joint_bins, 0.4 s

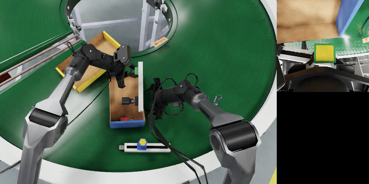R joints 13 116 -71 52 39 60, 402 -85 32, 23 55 -80, 96 2 29, 71. L joints -20 141 -130 -51 66 85, 491 -33 118, 11 -78 -62, 99 5 11, 32. Camera -2 2 850, 48 -6 -88, -2 -100 5

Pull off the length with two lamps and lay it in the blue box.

128 128 128 128 128 128 220 130 130 134 133 127 131 2
